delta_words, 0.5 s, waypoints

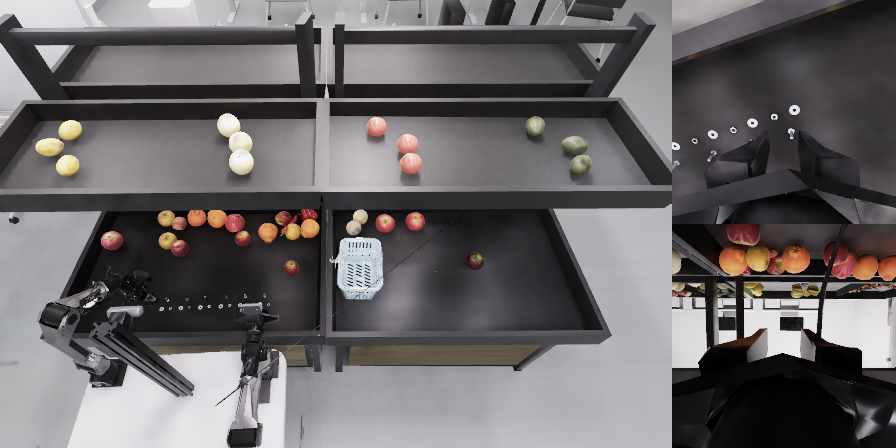R -295 1353 621, -3 34 94, -100 1 -3, 29. L -795 1474 688, 5 100 7, -96 2 28, 29. Camera 1627, 0 80 60, 100 0 0

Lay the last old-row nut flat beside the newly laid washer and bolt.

R right 0 tipaway 0 open 1 L left 105 up 18 near 15 tipaway 2 ccw 20 open 1
